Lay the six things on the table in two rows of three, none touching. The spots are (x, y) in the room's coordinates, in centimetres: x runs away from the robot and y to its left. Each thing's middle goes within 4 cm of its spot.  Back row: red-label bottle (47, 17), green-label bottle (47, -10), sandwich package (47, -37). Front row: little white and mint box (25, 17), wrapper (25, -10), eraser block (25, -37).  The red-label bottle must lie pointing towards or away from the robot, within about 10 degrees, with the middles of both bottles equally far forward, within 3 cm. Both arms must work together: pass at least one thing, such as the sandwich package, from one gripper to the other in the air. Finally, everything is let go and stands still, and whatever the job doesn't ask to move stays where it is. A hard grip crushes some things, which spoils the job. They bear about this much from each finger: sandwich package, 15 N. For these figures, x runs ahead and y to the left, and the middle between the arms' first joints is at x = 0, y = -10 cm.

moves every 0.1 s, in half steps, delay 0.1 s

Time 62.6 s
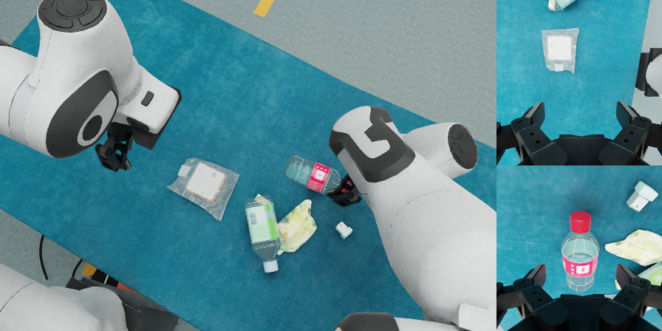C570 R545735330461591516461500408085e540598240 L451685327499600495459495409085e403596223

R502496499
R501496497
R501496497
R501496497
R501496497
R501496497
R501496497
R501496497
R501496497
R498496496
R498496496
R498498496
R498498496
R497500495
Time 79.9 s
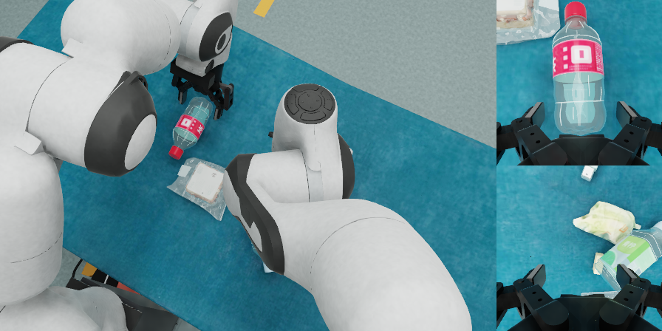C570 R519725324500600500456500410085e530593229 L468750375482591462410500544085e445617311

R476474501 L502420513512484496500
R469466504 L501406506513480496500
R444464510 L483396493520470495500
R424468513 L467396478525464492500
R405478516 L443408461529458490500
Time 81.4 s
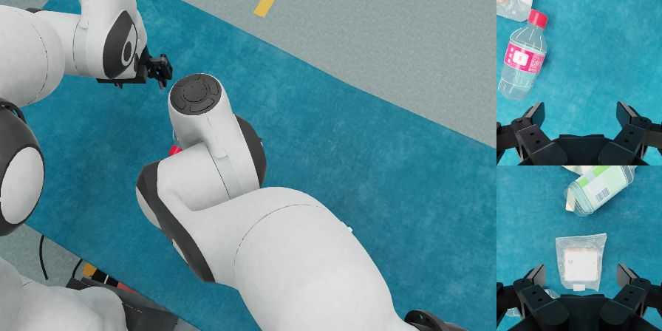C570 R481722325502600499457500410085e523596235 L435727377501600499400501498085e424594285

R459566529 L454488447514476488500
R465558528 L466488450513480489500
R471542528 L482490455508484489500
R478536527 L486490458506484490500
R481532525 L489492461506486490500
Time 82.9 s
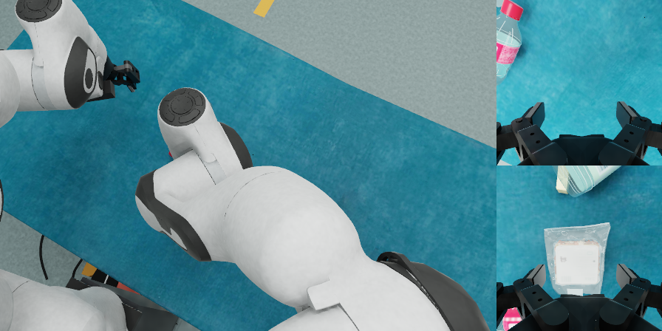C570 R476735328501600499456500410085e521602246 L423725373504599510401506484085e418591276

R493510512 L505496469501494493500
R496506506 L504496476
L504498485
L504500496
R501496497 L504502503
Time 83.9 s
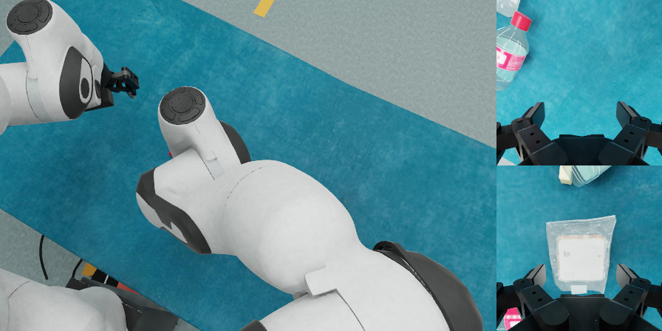C570 R474737330500600500456500410085e520603249 L424724369507599511402509482085e417590272

R503496496 L498504505
R503496496 L499504507
R503496496 L499504507
R503498496 L499502507
R503498496 L500502504
R502500495
R502500495
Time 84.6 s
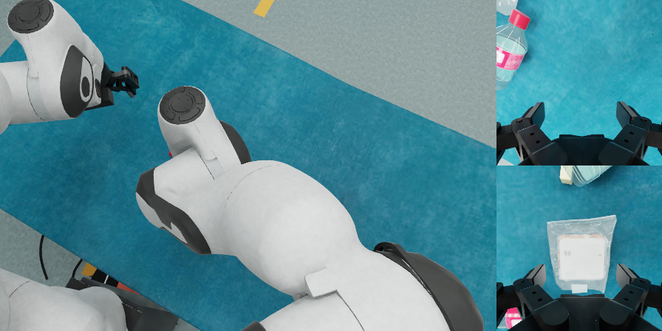C570 R474737330500600500456500410085e520603248 L424725370507599511402509482085e417590273

R503500496
hold
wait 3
R500530500
R499560498500498500500
R500566500
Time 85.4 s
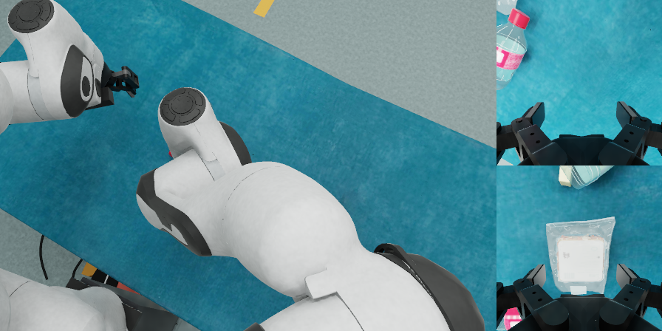C570 R475738329501600500457500410085e520603249 L424725370507599511402509482085e417590273

R495568503
R492562506
R489556510
R488550512
R488538512
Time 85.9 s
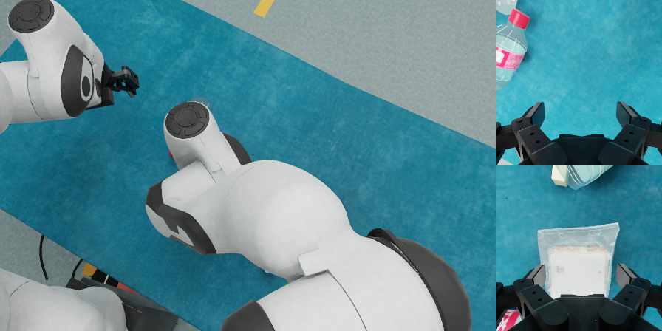C570 R476747327501600499457500410085e520606253 L424725370507599511402509482085e417590273

R489528514
R490520516
R490514516
R488514517
R489514514
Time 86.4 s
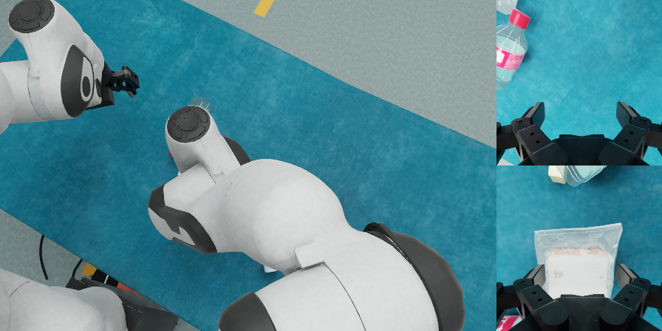C570 R476749328501600500457500410085e519608255 L424725370507599511402509482085e417590273

R492512511501500502486
R495510507498500501486
R499504503500500500490
hold
hold
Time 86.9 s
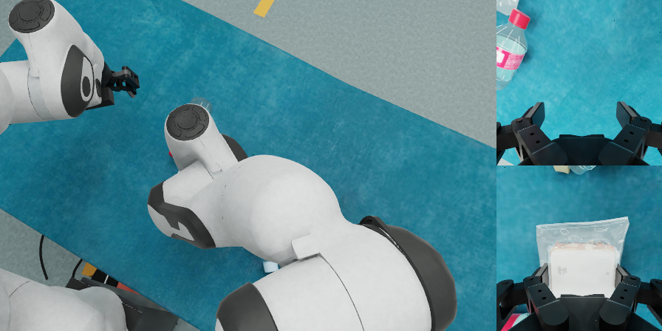C570 R475751329500600500457500410071e519609256 L424725370507599511402509482085e417590273

hold
R501494497
R501488497
R501468497
R501450497
R502436495
R503426492
R503436487
R504452485
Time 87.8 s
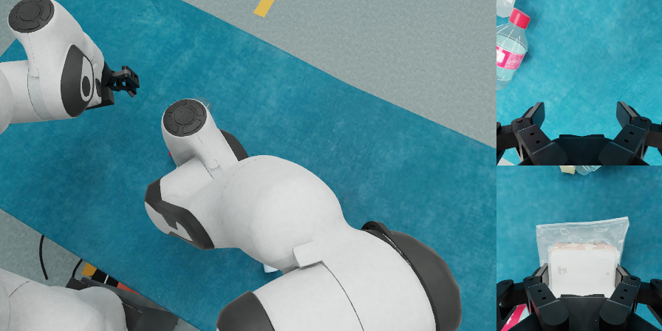C570 R474744331501600502457502410071e519607253 L424725370507599511402509482085e417590273

R505468482
R506478481494500501500
R507482483
R507486488
R507492492
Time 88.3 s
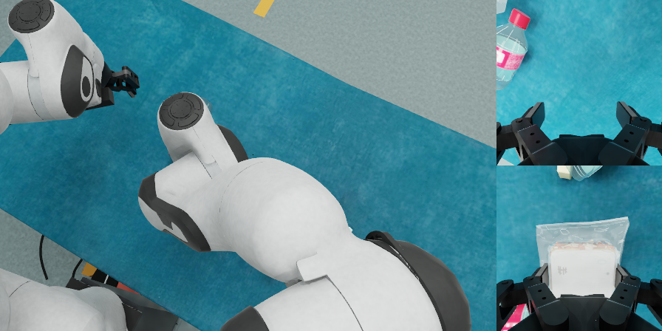C570 R474741330500600500456500410071e519605251 L424725370507599511402509482085e417590273

R504496496
hold
hold
R496502502
R497502504
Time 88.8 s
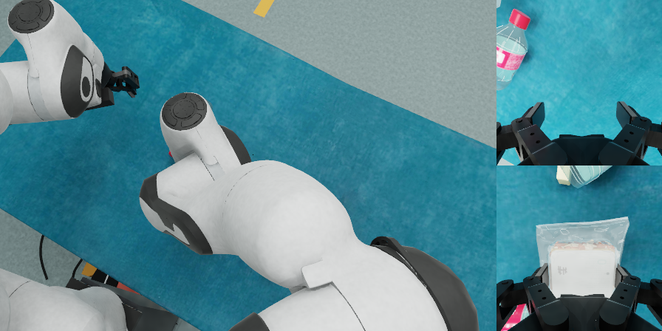C570 R475740329500600500457500410071e520603249 L424725370507599511402509482085e417590273

R497502504
R497502504
R497502504
R497502504
R497502504
R497502504
R497502504
R497502504
R497502504
R497502504
R497502504
R497502504
R499502503
R503474501
R506444499
R510426497
R535414489
R557410481
R574418474
R592440466
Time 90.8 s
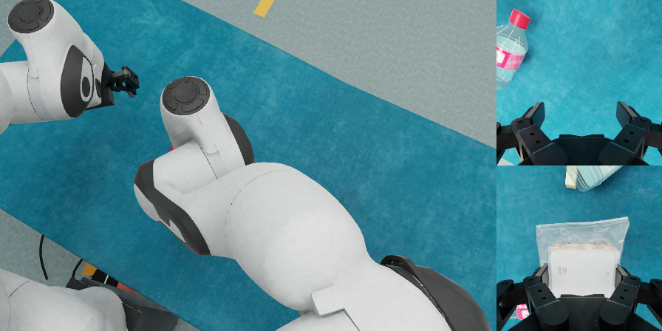C570 R478728331499600500456500410071e522600243 L424725370507599511402509482085e417590273

R603462456
R606478452
R609488450 L502494499
R610490452 L504486498
R610490457 L504480496
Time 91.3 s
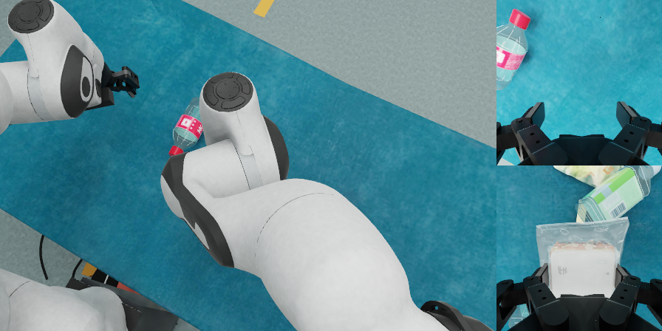C570 R497724326500600498456498410071e526595235 L424724370507599511402509481085e417590271

R609490459 L522472478
R609490459 L540466460
R606492461 L554462447
R606492461 L564466435
R606492461 L567474429
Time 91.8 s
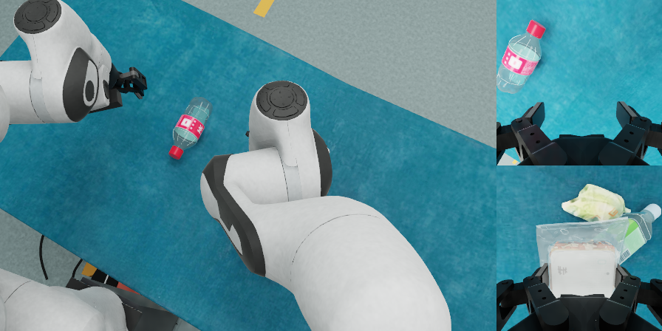C570 R513724322500600498456498410071e529593229 L432720365508599511402510481085e416589265

R602492463 L568480426
R604492462 L570488425
R602492463 L571492427
R599494462 L567494429
R599494462 L568494431
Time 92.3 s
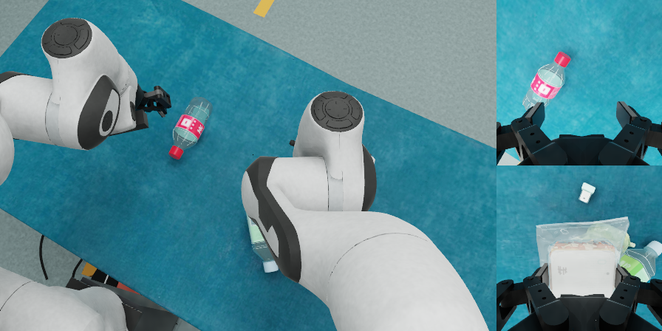C570 R532724319500600498456498410071e531591225 L445718352508599511402510481085e415588255

R599494462 L568494431
R599494462 L568494431
R600494464 L570496430
R599494465 L571496431
R596494464 L571496431
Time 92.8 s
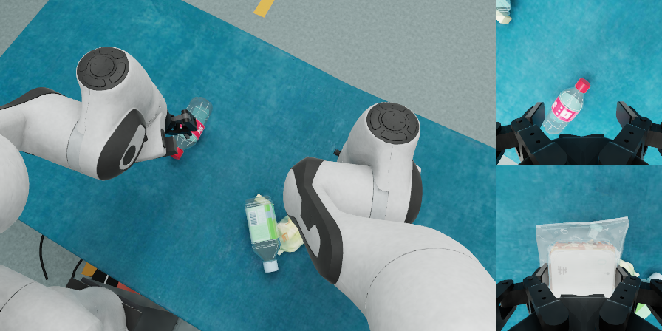C570 R550724314500600498456498410071e534591223 L458718341507599511402509481085e414589248

R596494464 L571496431
R596494464 L573496431
R594494465 L573496431
R594500465 L576496429
R595506466 L576496429
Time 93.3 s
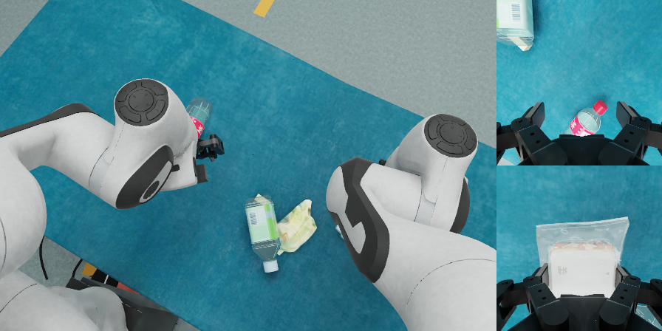C570 R568724310500600498456498410071e538591222 L471718329506599512402508482085e414589243

R592512470 L575496432
R581536474 L577496431
R570560479 L577498431
R559578484 L577498431
R539592489 L580502432
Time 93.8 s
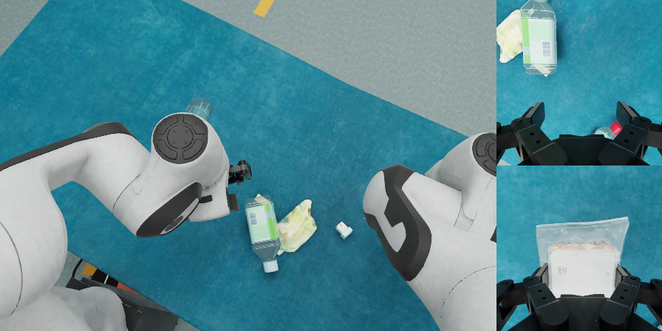C570 R582729306500600500456500410071e542592225 L484718317506599512402508482085e414590241

R524598495 L584504434
R514596497 L585508438
R509578500 L584520445
R509558500 L577532453
R508540503 L571538463
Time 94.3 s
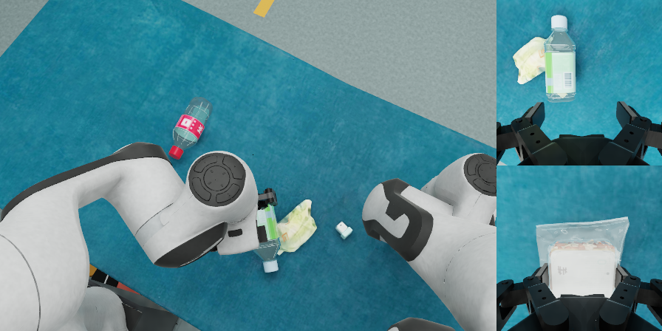C570 R584744304500600499456499410071e547597235 L495719305505599513402508482085e416590241

R509526505 L565538473
R509520505 L558534478
R506514504 L549526487
R505512502 L540524496
R505510502 L533524504
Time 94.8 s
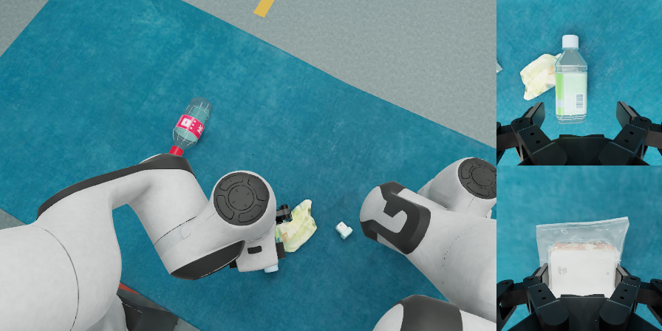C570 R585748305500600499456499410071e549599239 L501724300506599511402508481085e422589245

R505510502 L529526508
R505510502 L527528509
R504510500 L527528509
R504510500 L528528506
R504508500 L528522506
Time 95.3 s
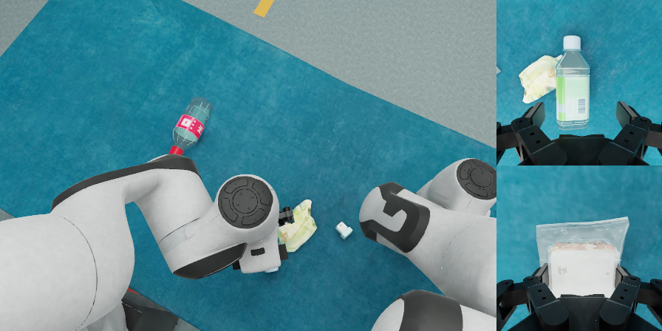C570 R585749305500600499456499410071e549599240 L502728301505599511402507480085e425589249

R504506500 L527516505
R505504502 L525510505
R505502502 L525506505
R504502500 L523506506
L523506506
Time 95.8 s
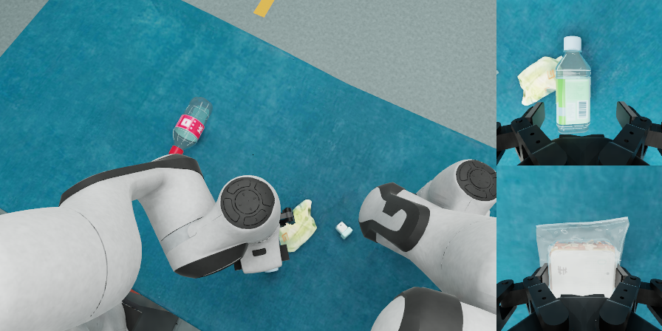C570 R585750305500600499457500410071e549600241 L503729301506599511402508481085e427589251

L520506504
L514506502
L507504501
hold
hold
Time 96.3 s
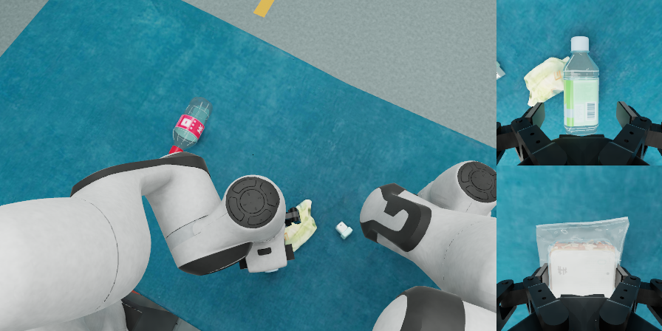C570 R585750305500600500457500410071e550600241 L505730301507599511402509482085e429589253

hold
L496498502
L496498502
L496498502
L496498502
L496498502
L498498501
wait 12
R500498500500500500514 L499530503
R500500500500500500514 L503560505
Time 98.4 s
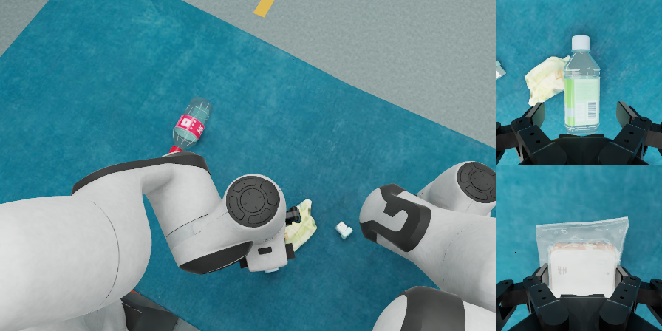C570 R585750305500600500457500410075e550600241 L505730302507599512402509482085e430589255

R500500500500500500510 L505574506
R500488500 L512586501494500501500
R500478500 L517586498490498498500
R495450498502506504500 L524576499490498498500
R487424495504512507500 L527566505490498498500
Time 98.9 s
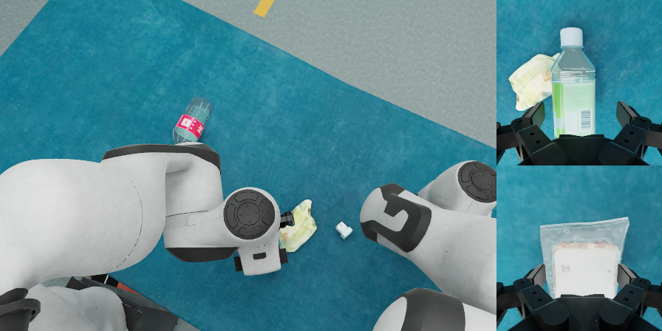C570 R586748306501600501457501410085e549599238 L503740302506599515402508483085e435591266

R482408491503516510500 L526558507490498498500
R454412485504520513500 L525542505493498499500
R429426479506526517500 L524530504495498498500
R412444475506528517500 L525520501
R401468471505526515469 L522512500
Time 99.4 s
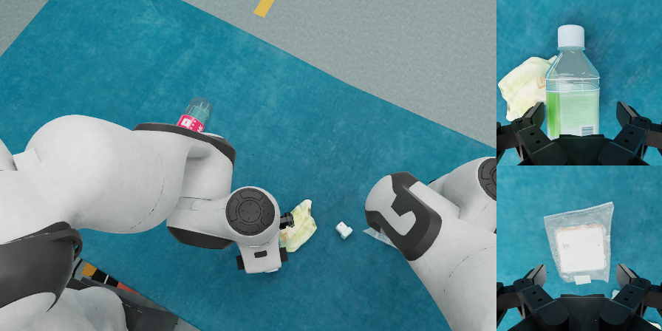C570 R579735306494600508445503416085e543593228 L504746303506599512402508482085e440594275

R394482470504524513469 L521510501
R391492474504524513472 L517510503
R393510482507528514482 L514512502496500500460
R401526489509532513492 L510512502496500500460
R413534492509532513500 L506510499498500501460
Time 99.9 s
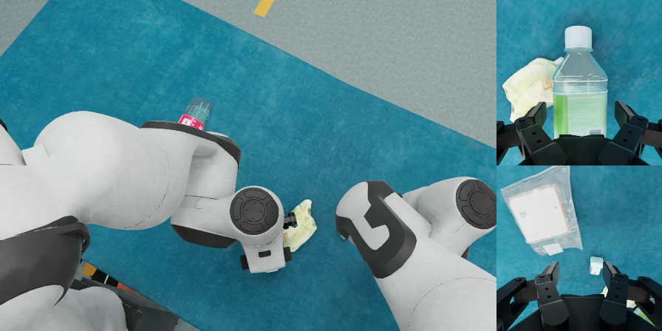C570 R561734302486598514432501427053e537591221 L506747303507599512402509481072e441595277

R442534495506522508500 L503504501498500501469
R467532501503510505500 L500500500500500500478
R487524506 L498484501500500500485
R494518510 L498470501500500500486
R496514511 L498470501500502500486
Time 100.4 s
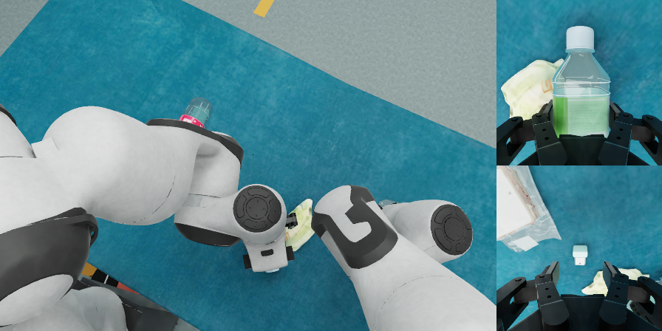C570 R554737300484597518425500434053e535591222 L507748303507599510402509480055e442595278

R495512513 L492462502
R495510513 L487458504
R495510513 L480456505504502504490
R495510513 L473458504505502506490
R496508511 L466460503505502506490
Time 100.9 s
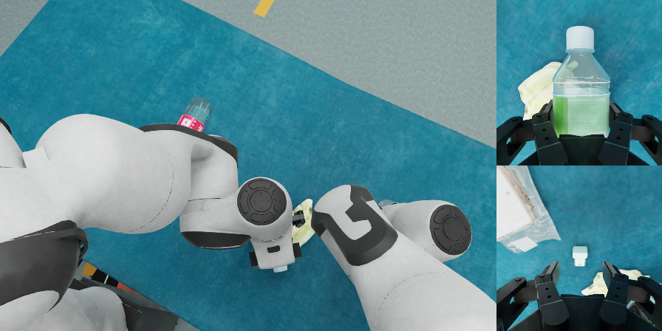C570 R554738301484597518425500434053e535591223 L511744303510599508403511481055e440594275

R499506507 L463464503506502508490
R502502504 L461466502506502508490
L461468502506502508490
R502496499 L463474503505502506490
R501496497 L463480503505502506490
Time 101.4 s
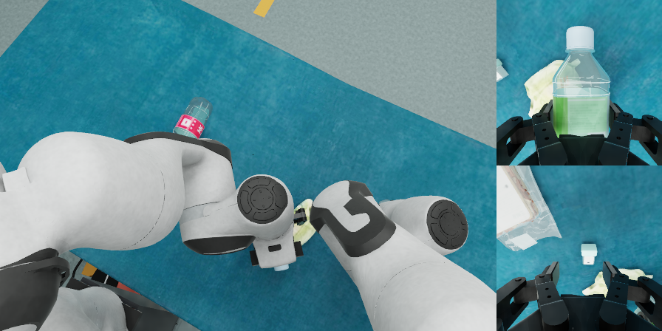C570 R554739302483597518425500433053e536592225 L511740303510599509403512481055e438592271

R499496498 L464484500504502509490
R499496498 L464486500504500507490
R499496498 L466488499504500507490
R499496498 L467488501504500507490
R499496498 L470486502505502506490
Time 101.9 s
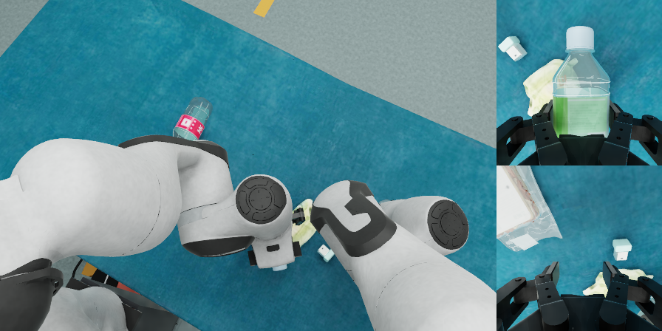C570 R554739302483597518425500433053e536592225 L509740303508599509402510481055e437592268

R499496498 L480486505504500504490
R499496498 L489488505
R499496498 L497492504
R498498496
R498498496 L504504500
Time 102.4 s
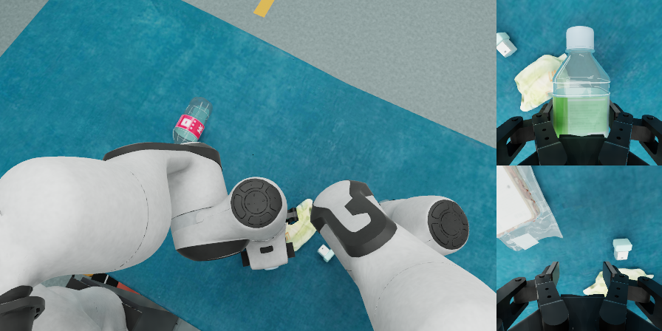C570 R554739302484597518425500433053e536591225 L506737303506599512402508481055e435591264

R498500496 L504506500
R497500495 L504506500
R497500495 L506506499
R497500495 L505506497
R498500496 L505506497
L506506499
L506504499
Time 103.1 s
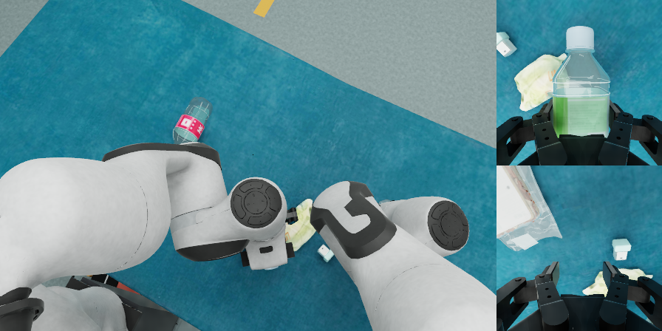C570 R554739302484597518425500433053e536591225 L506738303506599511402508481055e435591264

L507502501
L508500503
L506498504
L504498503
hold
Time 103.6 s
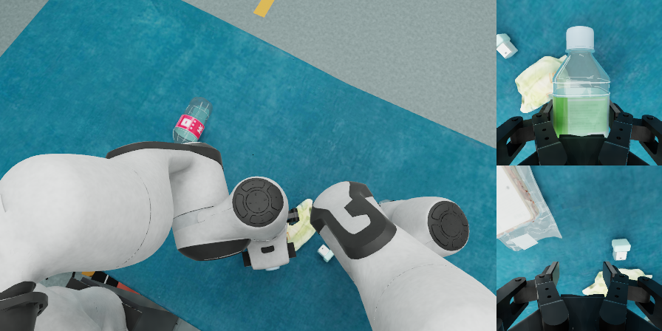C570 R554739302483597518426500433053e536591224 L507738303506599511402508481055e435591265

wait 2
L501490506496486497490
L504478512492472497490
L513470531489458496490
L519464548487454497490
L528466566487454497490
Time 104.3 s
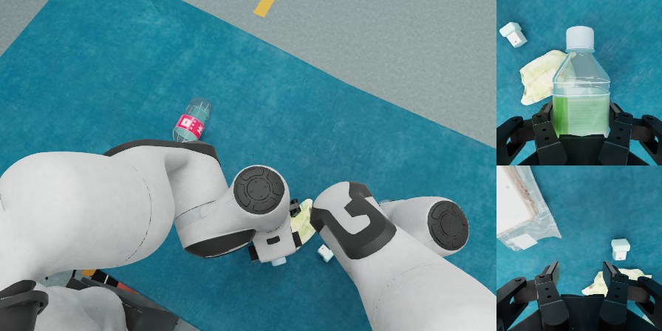C570 R553739302483597518426500433053e536591224 L508736307507599507407509465055e436591266

L534472577487454497490
L540486581487454497490
L544498581485456496490
L548512579482454495490
L551520580480452496490
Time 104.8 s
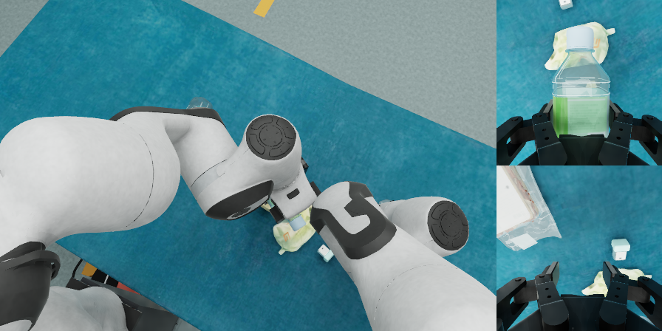C570 R553739302483597518426500433053e536591224 L514731323509600504420509441055e437593273

L550530574480448496490
L548538566480446496490
R493484490 L542550549480444496490
R486468480500498500500 L537558533479444495490
R471468459 L530558516482456495490
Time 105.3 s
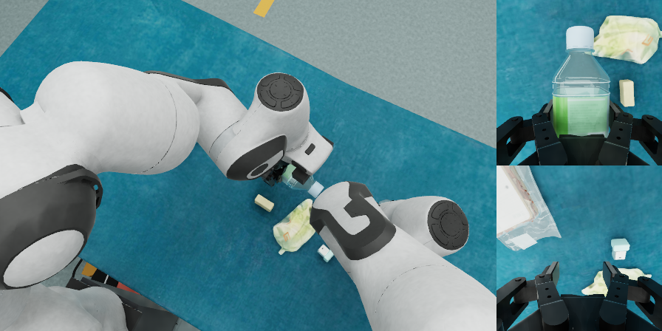C570 R553737301483597517426499433053e535591221 L519739336511599497445503416055e442599288

R461472443 L527552505487468495490
R457480436 L526540498493478495490
R457488441 L525530497497484495490
R466492459 L524516495500488496490
R472500471502500499500 L522510496500492496490
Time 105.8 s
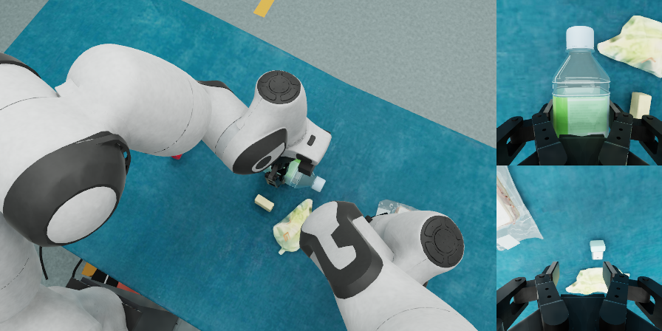C570 R547735292483597517427499432053e532589213 L519747337511599493455499411055e445604295

R477508480 L521506497500494496490
R479514484 L520504499502494495490
R480516487504498498500 L520504499502494495490
R483516488504496496500 L519504497502496495490
R491516491504496496500 L518504496
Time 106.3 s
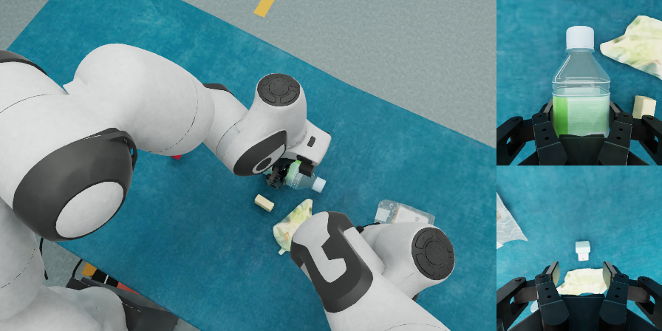C570 R543736290481597516426497433053e531589211 L520749337512599493456499410055e446605296

R496520496504496494500 L518504496
R500522500504496494500 L519504497
R501520502504498494500 L519502497
R504520503504498494500 L519500497
R504516503502496495500 L519498497
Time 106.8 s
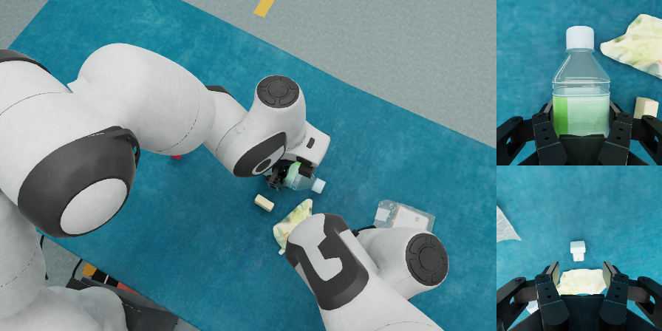C570 R542737289481597517426497433053e530589212 L520750337512599492456499410055e447606296

R505514502502496495500 L519496497
R506514504502496495500 L516496497
R506512504502496495500 L510496497
R504512503502498495500 L504498500
R502510504
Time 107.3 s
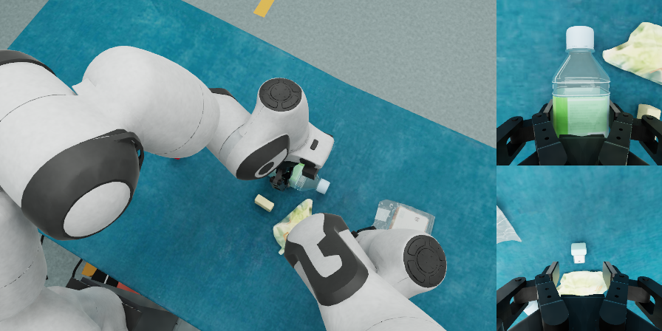C570 R543738289483597517427499432053e531589213 L522750336514599494456500410055e447606296

R500506504
R500502504
R500498504
R500496504
R499496503
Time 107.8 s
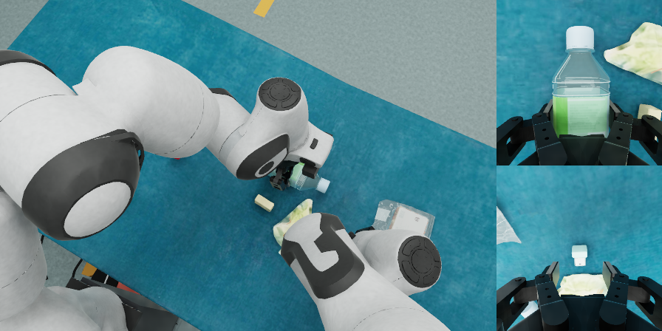C570 R543739289484597517427500432053e531589215 L522750337514599494457500410055e447606296

hold
hold
hold
hold
R496528504500494500500 L499500498500500500530
R492556511500486500500 L499500498500500500530
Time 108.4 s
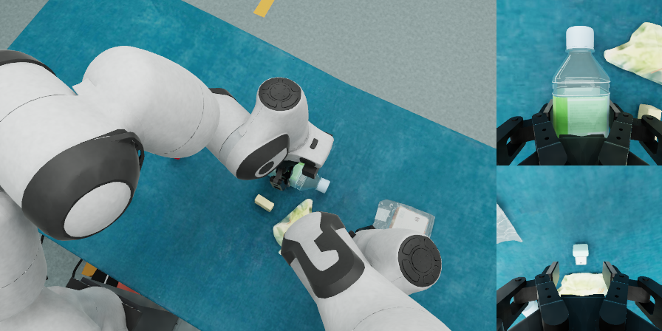C570 R542739289483597518427500431053e531590217 L522750337514599494457500410056e447606296

R492558511500486500500 L499500498500500500529
R496564511497490499500 L499490498500500500520
R500560513497494499500 L497480499500500500512
R500550513 L492450502
R500542513 L488420504
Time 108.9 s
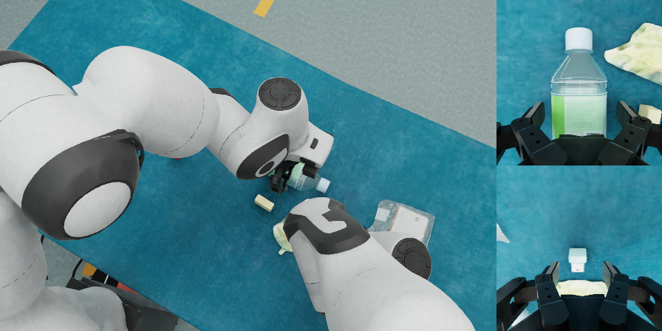C570 R541748290482597517431500428053e532592228 L522749337515599494458501409085e446605295

R500536513 L480398505
R501524511 L460392513
R503516510 L440396518498504505500
R504510507 L428406522498504505500
R504506504499498498460 L413426527498504505500
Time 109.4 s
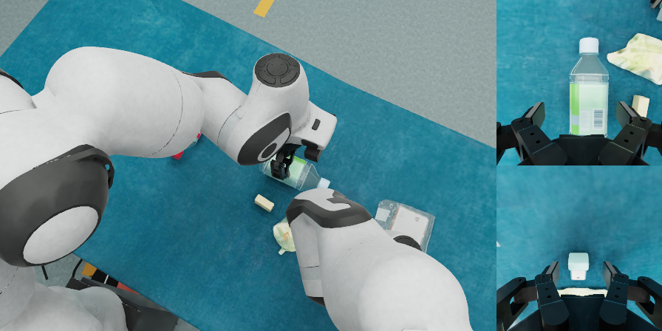C570 R540752291482597517431499427051e533595234 L519731343516599495459502409085e440599288

R504504504499498498460 L405442529498504505500
R504504504499498498460 L401454529496504506500
R504504503499498498467 L398464533496504506500
R504504503499498498476 L397470535496504506500
R503504501499498498484 L398476537498504505500
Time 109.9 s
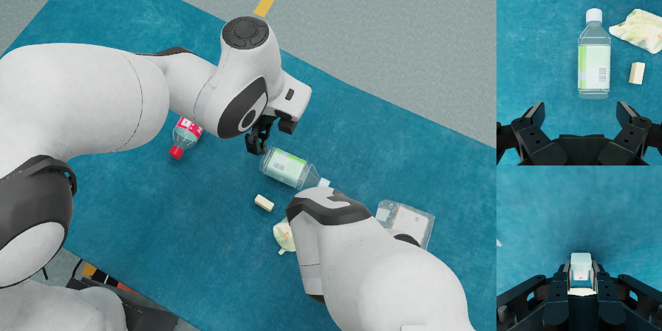C570 R540752292482597517431500427023e533595235 L507725352516599495458502409085e435595283

R502494499499500498484 L398480537497504504500
R502484499500500500484 L400482536497504504500
R501476497 L401484535496504504500
R500458496 L401482535496504504500
R501442493 L404482536496504504500
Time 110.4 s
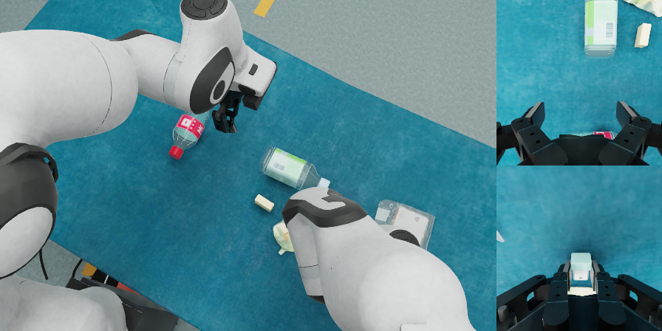C570 R541751293483597516434501425023e533594234 L491723362515599496458502409085e431594283

R501428488501506502490 L408480539495504503500
R497438484500506504490 L411480542
R491452478501506506490 L412478543
R492468475499506507490 L413480545
R492480475499506507490 L413482545
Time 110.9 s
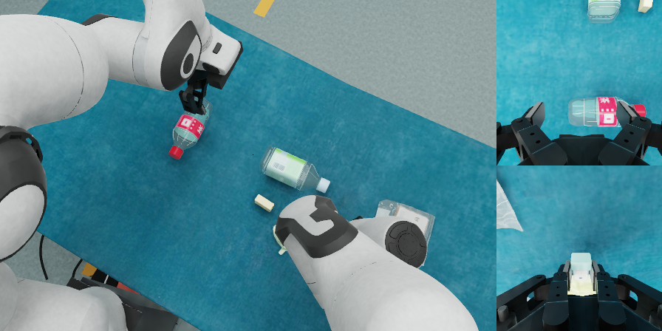C570 R541744294485597517433503425023e532592226 L475721372514599496458502409085e427594284

R493486477497506508490 L414484547
R493486481497506508490 L416486546494504501500
R495486485498504505490 L417490550494504501500
R496488491 L417492552494504501500
R497492495 L417494552494504501500
